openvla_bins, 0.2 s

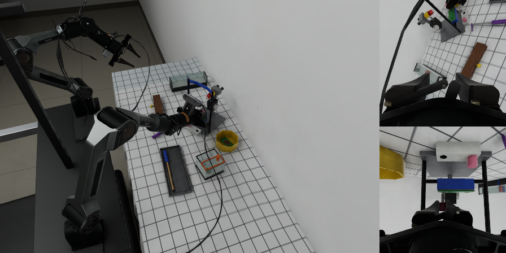R 52 -53 1071, 59 -21 78, -76 -47 45, 13. L -233 -278 1088, 74 46 48, -56 83 6, 40. Camera 836, 0 -69 -72

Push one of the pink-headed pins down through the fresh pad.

128 129 129 128 128 128 0 128 128 128 128 128 128 105
